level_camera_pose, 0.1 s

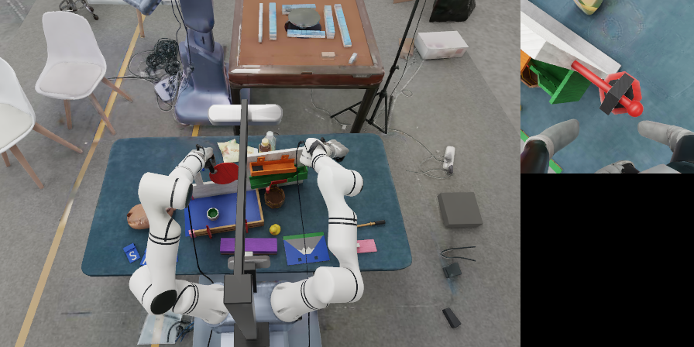R 261 1059 718, -33 94 10, 69 17 70, 53, tips 0 89 132, -12 135 153, -15 79 83, -30 81 74, -49 81 77. L -177 1012 629, 53 83 -17, -17 30 94, 3, tips 1 97 112, 26 105 139, 27 71 84, 38 80 72, 51 86 60. Camera 1290, 0 85 52, 100 0 0
R565765430467594510569517570053t500500500i500500500m500500500r500500500l500500500 L456753407553583483483530594003t500500500i500500500m500500500r500500500l500500500

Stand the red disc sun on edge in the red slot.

R565765429467594510569517570061i500499500 L456755412546587485485525596000
